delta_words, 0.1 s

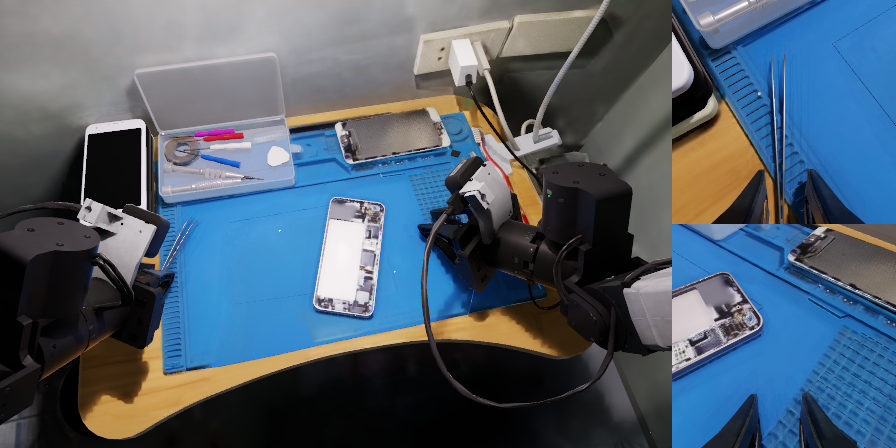R 136 523 259, -65 55 53, 64 0 77, 24. L -194 521 187, 23 76 61, 93 1 -36, 23. Camera 548, 2 90 44, 100 -3 0

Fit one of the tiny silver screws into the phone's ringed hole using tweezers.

R close 1 L right 2 away 13 tipaway 2 tipright 1 close 1
